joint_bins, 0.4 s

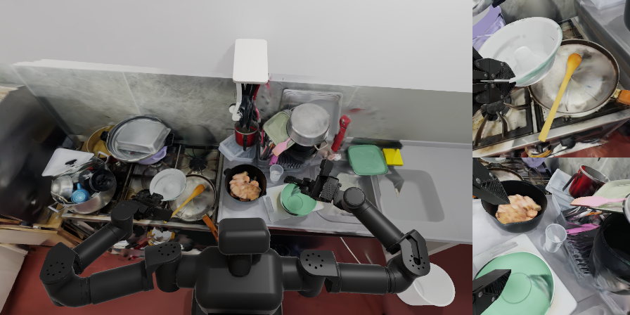R joints -72 -92 68 -127 -161 27 -44, 422 -238 201, 46 41 -79, -20 -82 -54, 100. L joints -59 113 -79 -140 -11 14 -33, 367 394 111, 56 -8 -83, -77 31 -55, 4. Camera -154 10 1321, 54 2 -84, 4 -100 1

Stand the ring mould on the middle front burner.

128 128 128 128 128 128 128 236 138 131 127 148 131 118 139 0
